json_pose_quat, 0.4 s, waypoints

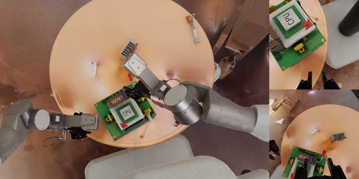R 368 -43 264, 54 35 -77, 51 -86 -4, 46. L 301 141 99, -18 -46 -87, -93 36 0, 21. Camera 113 32 1304, 22 -7 -97, -30 -95 0
{"right": {"position": [0.368, -0.043, 0.264], "rotation": [0.109, -0.909, -0.239, -0.323], "gripper": 0.046}, "left": {"position": [0.301, 0.141, 0.099], "rotation": [0.211, 0.547, -0.797, 0.146], "gripper": 0.021}}

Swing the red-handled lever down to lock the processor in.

{"right": {"position": [0.393, -0.053, 0.235], "rotation": [0.091, -0.945, -0.142, -0.280], "gripper": 0.045}, "left": {"rotation": [0.212, 0.548, -0.796, 0.146], "gripper": 0.022}}
